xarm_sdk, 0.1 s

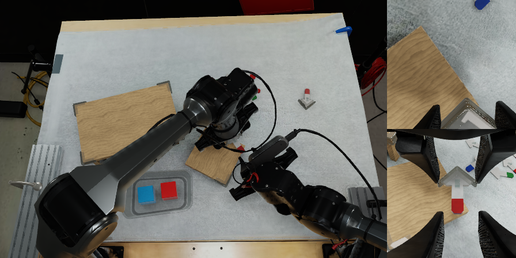R 219 -64 126, 71 30 -64, 53 -82 22, 29. L 282 -27 103, 7 -22 -97, 52 -82 23, 44. Camera 18 48 837, 36 2 -93, -1 -100 -2
right.set_servo_cartesian([218.8, -63.9, 126.2, 161.3, -47.7, 47.2])
right.set_gripper_position(246)
left.set_servo_cartesian([282.3, -26.8, 102.6, 167.0, 3.3, 31.8])
left.set_gripper_position(373)

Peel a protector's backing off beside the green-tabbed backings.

right.set_servo_cartesian([230.5, -56.9, 113.7, 159.0, -49.2, 47.9])
right.set_gripper_position(248)
left.set_servo_cartesian([281.0, -30.7, 109.4, 165.5, 4.0, 31.2])
left.set_gripper_position(4)
